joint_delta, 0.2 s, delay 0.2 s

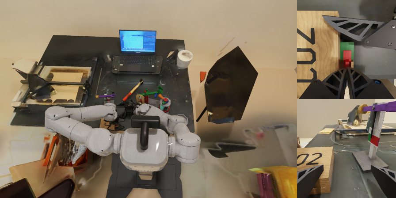R joints -49 -88 8 -47 40 -15 28, 388 260 43, 10 97 -24, 99 -10 0, 85. L joints -4 -20 44 -124 -136 21 52, 266 251 43, 7 0 -100, 2 -100 0, 6. Camera -198 -22 1261, 50 2 -86, 5 -100 1

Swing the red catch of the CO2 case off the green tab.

R500500500500500500500501 L482505517502647645412494
